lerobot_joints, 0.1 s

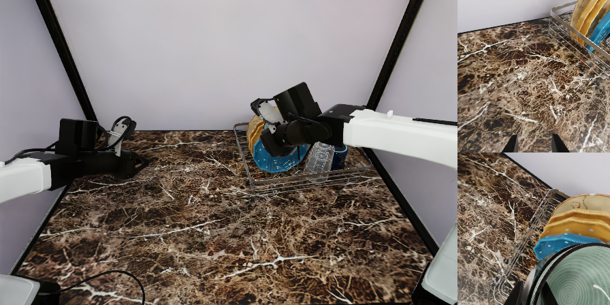R joints 44 99 84 -26 13 -5, 388 -93 230, 69 33 -64, 58 -79 21, 17. L joints -12 72 44 -8 22 2, 348 256 185, 64 -53 -55, -52 -83 19, 31. Camera -179 20 667, 76 -1 -65, -1 -100 0
{"right_j1.pos": 43.6, "right_j2.pos": 98.8, "right_j3.pos": 83.6, "right_j4.pos": -25.9, "right_j5.pos": 12.5, "right_j6.pos": -5.3, "right_grip.pos": 18, "left_j1.pos": -12.4, "left_j2.pos": 72.5, "left_j3.pos": 44.4, "left_j4.pos": -7.6, "left_j5.pos": 22.0, "left_j6.pos": 2.3, "left_grip.pos": 34}

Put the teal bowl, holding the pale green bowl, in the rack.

{"right_j1.pos": 41.2, "right_j2.pos": 100.1, "right_j3.pos": 81.7, "right_j4.pos": -22.1, "right_j5.pos": 15.3, "right_j6.pos": -4.8, "right_grip.pos": 0, "left_j1.pos": -12.4, "left_j2.pos": 72.5, "left_j3.pos": 44.4, "left_j4.pos": -7.6, "left_j5.pos": 22.0, "left_j6.pos": 2.3, "left_grip.pos": 35}
